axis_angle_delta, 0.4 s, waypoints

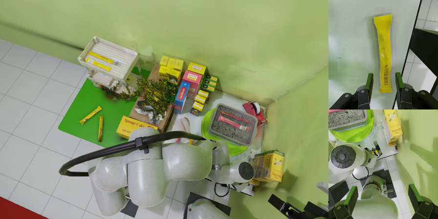R 149 -369 506, 25 -7 -97, -26 -96 0, 91. L 228 -269 60, -2 1 -100, -99 -16 1, 44. Camera 107 26 1134, 33 12 -93, 34 -94 0

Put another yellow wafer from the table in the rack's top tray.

right position: 0.1 -0.1 0.0; rotation: -0.82 0.01 0.57 0.1
left position: 0.0 -1.1 -0.5; rotation: -0.51 -0.84 -0.18 1.6; gripper: 4.4
